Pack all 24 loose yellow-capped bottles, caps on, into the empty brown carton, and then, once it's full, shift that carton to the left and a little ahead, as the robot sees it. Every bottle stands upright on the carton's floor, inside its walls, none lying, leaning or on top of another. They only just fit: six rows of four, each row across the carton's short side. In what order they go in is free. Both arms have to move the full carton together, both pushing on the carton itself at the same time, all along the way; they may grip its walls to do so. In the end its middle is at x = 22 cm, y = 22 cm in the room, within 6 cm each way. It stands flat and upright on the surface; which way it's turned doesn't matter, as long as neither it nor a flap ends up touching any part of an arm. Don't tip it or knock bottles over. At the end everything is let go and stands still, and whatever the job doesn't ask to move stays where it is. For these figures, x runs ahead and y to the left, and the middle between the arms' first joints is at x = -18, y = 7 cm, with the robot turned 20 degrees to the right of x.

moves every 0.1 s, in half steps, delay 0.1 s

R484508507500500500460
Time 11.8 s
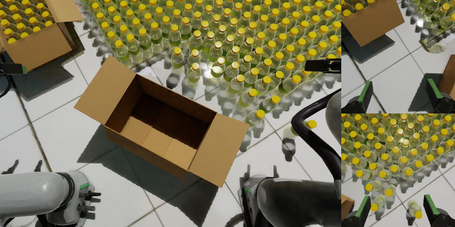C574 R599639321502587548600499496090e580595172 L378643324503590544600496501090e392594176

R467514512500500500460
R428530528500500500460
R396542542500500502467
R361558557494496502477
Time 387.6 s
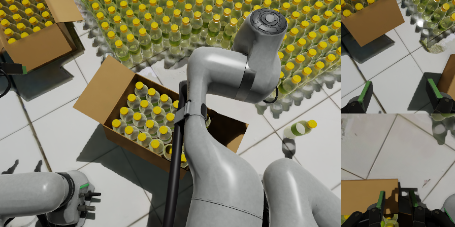C574 R550675322502600503588500452045e525601204 L378643324503590544600496501090e392594176

R663508559492498502500
R661510561492498504500
R649514558494498504500e563416630
R637516559494498504500e575420624
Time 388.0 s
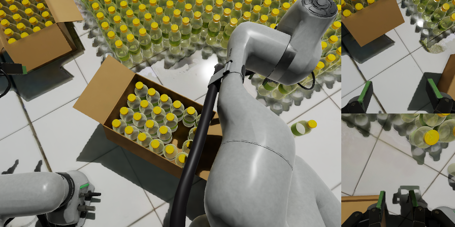C574 R576677331502600503587499451045e528591220 L378643324503590544600496501090e392594176

R611524554494496504500
R593530551494496504500
R570538542494496502500
R552540533494496502500
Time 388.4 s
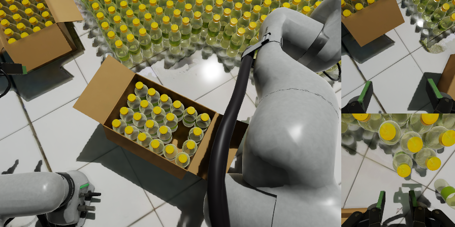C574 R593682338501600502587500451045e536583235 L378643324503590544600496501090e392594176

R529536522494496502500
R515530513494496500500
R506516508
R502506506
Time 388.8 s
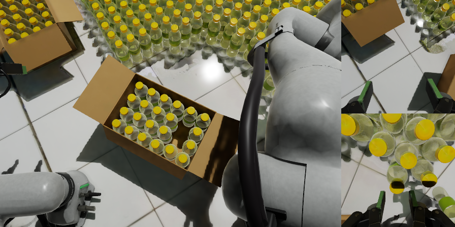C574 R597687340499600501588501452045e542580241 L378643324503590544600496501090e392594176

R502498504
R504496502
R506496500
R506496500
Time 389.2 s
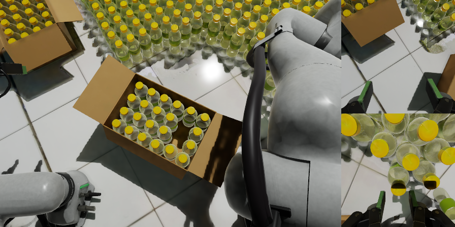C574 R596687340499600501588501453045e543580242 L378643324503590544600496501090e392594176

R506496500
R504498500
hold
hold
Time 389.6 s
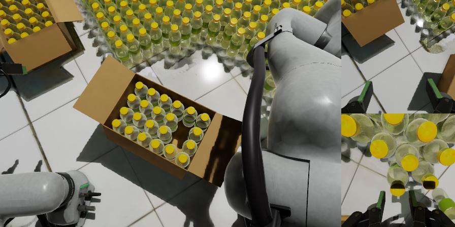C574 R597687341500600501588500453045e543580242 L378643324503590544600496501090e392594176

hold
hold
hold
hold
hold
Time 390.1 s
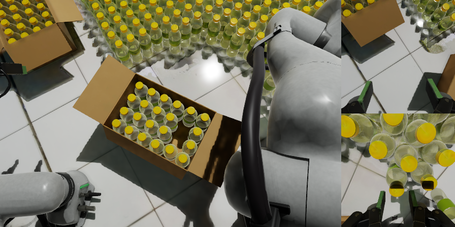C574 R598687341501600500589499454045e543580242 L378643324503590544600496501090e392594176

R496498498
R496498496
R496498496
R498498496
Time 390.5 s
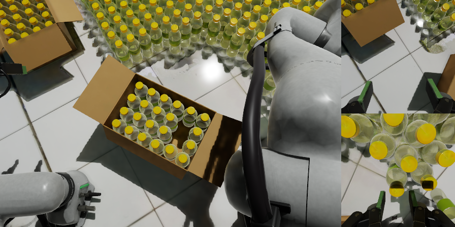C574 R597687341501600500589499454045e543580243 L378643324503590544600496501090e392594176

hold
hold
hold
R498498498
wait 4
R498512498
R498524498
R500538498
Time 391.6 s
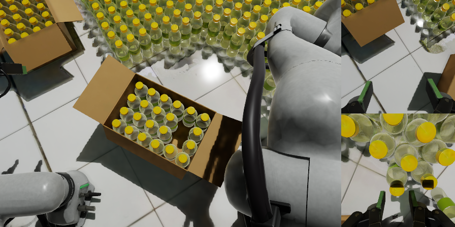C574 R597688340500600499588499453045e543580243 L378643324503590544600496501090e392594176

R500550498
R504548500
R504542502
R504528504506502500500
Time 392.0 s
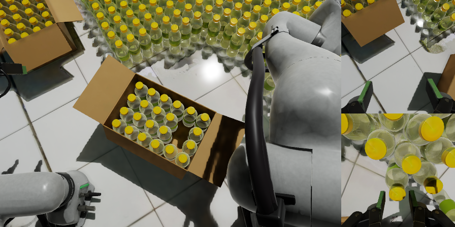C574 R597693340500600497588498453045e544579245 L378643324503590544600496501090e392594176

R504518504506502500500
R504512504506502498500
R502512504506502498500
R502510504506502498500
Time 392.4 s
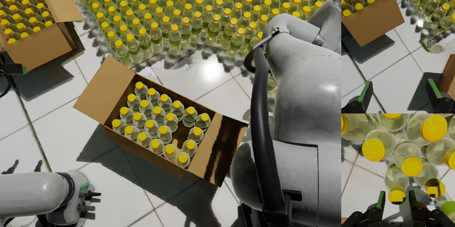C574 R597694340500600497588499453045e546579246 L378643324503590544600496501090e392594176

R502510504506500498500
R504510504506500498500
R504510504506500498500
R502510504506500498500
R502510504506500498500
R502510504506500498500
R502510504506500498500
R502510504506500498500
R500510502
R498508500
R498504500
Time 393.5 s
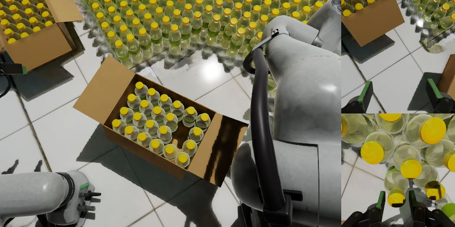C574 R597695340500600499588499452045e546579246 L378643324503590544600496501090e392594176

hold
hold
hold
hold
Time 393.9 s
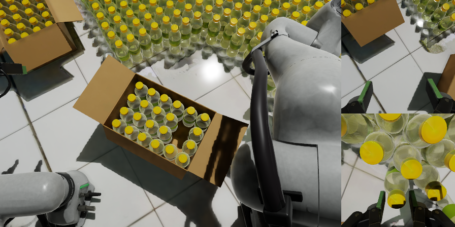C574 R597696340500600500588499452045e546579246 L378643324503590544600496501090e392594176

R500498500500498500460
R500498500500498500460
R500496500500500500460
R500496500500500500467
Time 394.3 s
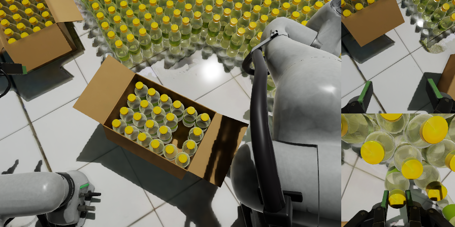C574 R597695340500600500588499452032e546579246 L378643324503590544600496501090e392594176

R500480500500500500470
R500462500500500500470
R500422500500500500470
R502386498
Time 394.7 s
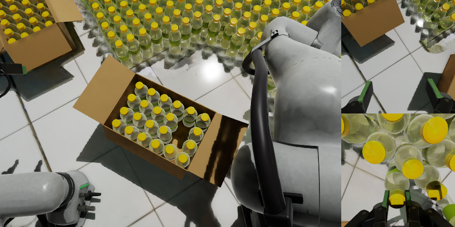C574 R597694340500600500588500452030e545579244 L378643324503590544600496501090e392594176

R500342496
R498310494
R485294483496498494490
R471290472496498494490e463520436
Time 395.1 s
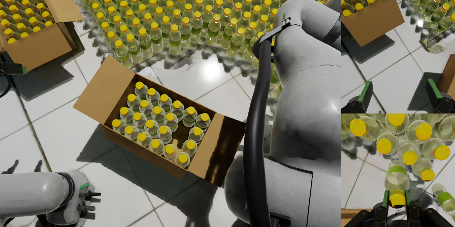C574 R595672341497600501588503453030e541580237 L378643324503590544600496501090e392594176

R446300455496500492490e462524428
R427312440496502492490
R402336423494504494490
R385358410494506492490
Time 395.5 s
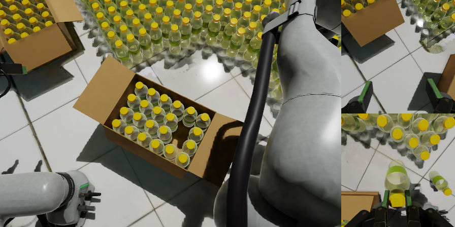C574 R585646336497600502590504456030e536583226 L378643324503590544600496501090e392594176

R371390397494508492490
R362414390496508492490
R352440386498508492490e462570388
R348458386500508494490e470572386
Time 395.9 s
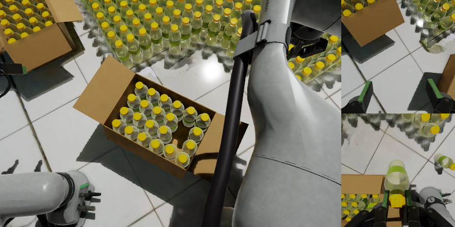C574 R563634322498600499590501456030e531590212 L378643324503590544600496501090e392594176

R346472386500510496490
R348482384500510496490
R352488384500510496490
R354490386500510496490
